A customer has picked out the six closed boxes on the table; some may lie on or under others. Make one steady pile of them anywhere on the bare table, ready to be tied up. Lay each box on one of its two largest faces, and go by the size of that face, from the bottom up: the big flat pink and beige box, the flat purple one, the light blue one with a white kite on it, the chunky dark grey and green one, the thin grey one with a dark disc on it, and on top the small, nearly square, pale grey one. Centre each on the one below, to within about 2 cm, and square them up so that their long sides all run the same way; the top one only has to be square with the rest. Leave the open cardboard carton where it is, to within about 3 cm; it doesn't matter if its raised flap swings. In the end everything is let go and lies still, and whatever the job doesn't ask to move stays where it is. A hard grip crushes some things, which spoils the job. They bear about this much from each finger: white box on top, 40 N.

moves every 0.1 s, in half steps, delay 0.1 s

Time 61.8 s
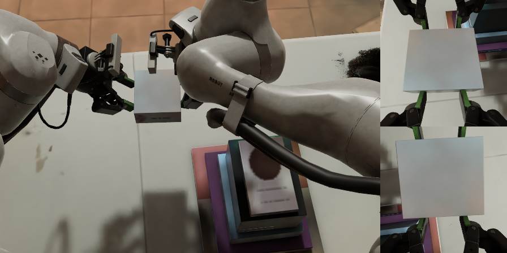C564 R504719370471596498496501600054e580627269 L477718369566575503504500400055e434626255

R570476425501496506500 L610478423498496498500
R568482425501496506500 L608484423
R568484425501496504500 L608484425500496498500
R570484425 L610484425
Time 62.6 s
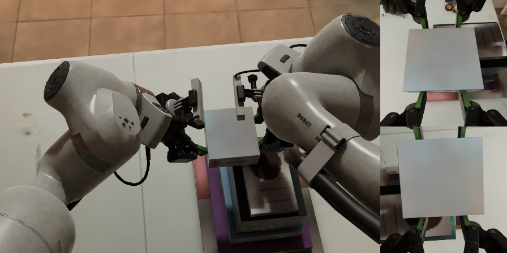C564 R543712341471596497491501600054e587613231 L516712338566575506509500400055e449615230

R554504435501496504500 L596502437500496498500
R540512447 L580508449
R515522464 L556516466
R503526476 L544518478
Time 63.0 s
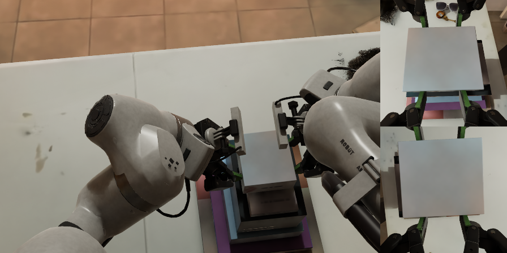C564 R557714330471596497490500599054e588613219 L530715328566575507510500401055e452614224

R490524488 L530516490
R485520492 L527512496
R482512495 L519504497
R484510496 L515500496
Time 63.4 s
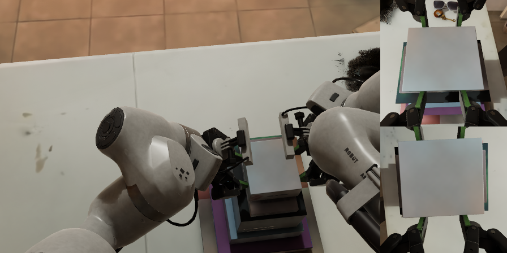C564 R558718329471596497490500599054e588613218 L531719326566575507510500401055e452614225

R484504496 L514498498
R484502496 L514496498
R482502495 L514496498
R482502495 L514496498
R482502495 L514496498
R484502496 L514496498
R484502496 L514496498
R484502496 L514496498
R500502498 L499496496
R516502500 L482496495
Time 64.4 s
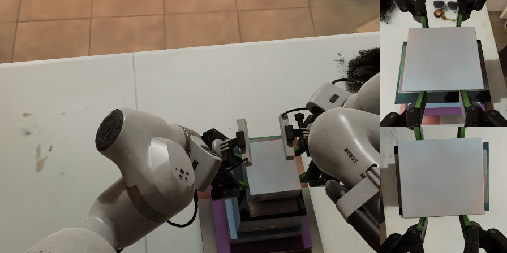C564 R558719329470595497490500599054e588613219 L531720326566575507511500401055e452614224

R522486501 L475480494
R522470501 L474466496
R534438501498498500537 L467436493500500500537
R550420501498498500537 L451420491500498502536
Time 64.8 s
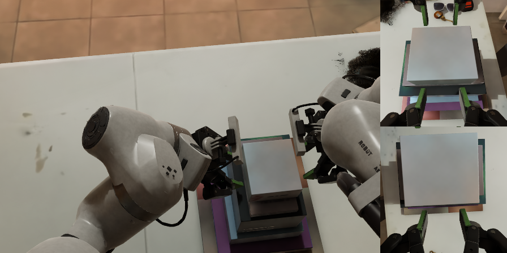C564 R563712330469595497489500599056e589613217 L526713326567574507510500401058e452614218

R566414504498500500534 L435410490498500500534
R564420503500500500525 L435418488498500500524
R546444501500498500515 L448444494498500500514
R531462498500498500507 L466460495
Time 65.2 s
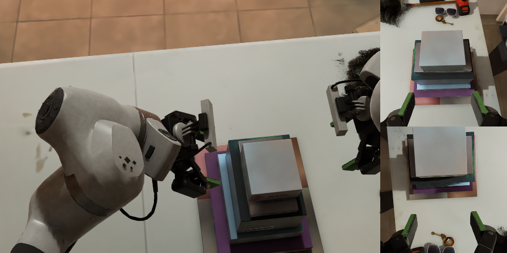C564 R576695331469595497489500599091e590613214 L513696324567574507511500401091e452613207

R512490498 L490484497
R504500499 L496494499
hold
hold
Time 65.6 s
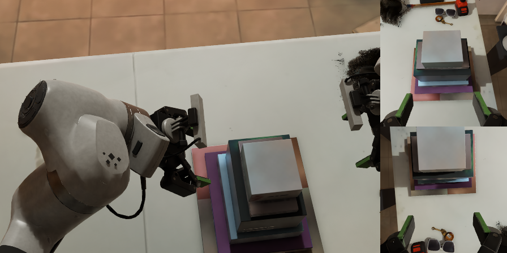C564 R578694331469595496489500599090e590613214 L512694324567574507511500401091e452613205

hold
hold
hold
hold
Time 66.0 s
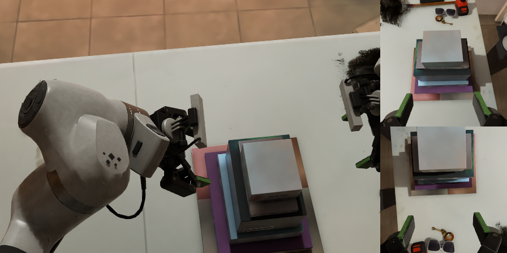C564 R578694331469595496489500599090e590613214 L512694324567574507511500401091e452613205

hold
hold
hold
hold
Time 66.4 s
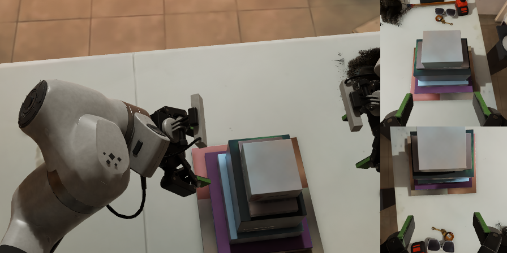C564 R578694331469595496489500599090e590613214 L512694324567574507511500401091e452613205

hold
hold
hold
hold
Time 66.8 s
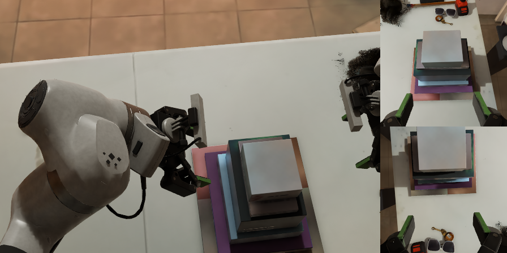C564 R578694331469595496489500599090e590613214 L512694324567574507511500401091e452613205

done
